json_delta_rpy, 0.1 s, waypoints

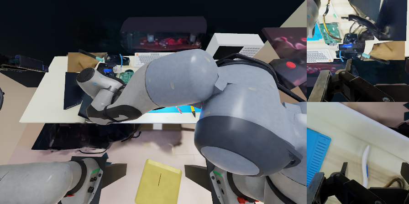R 338 250 52, 2 0 -100, -43 90 -1, 87. L 349 431 399, 49 0 -87, 1 100 1, 88. Camera 73 2 704, 44 2 -90, 2 -100 -2

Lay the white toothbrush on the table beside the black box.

{"right": {"position": {"x": 11.5, "y": -24.3, "z": 75.1}, "rotation": {"roll": -0.8, "pitch": 1.4, "yaw": -0.2}, "grip": 1.00}}
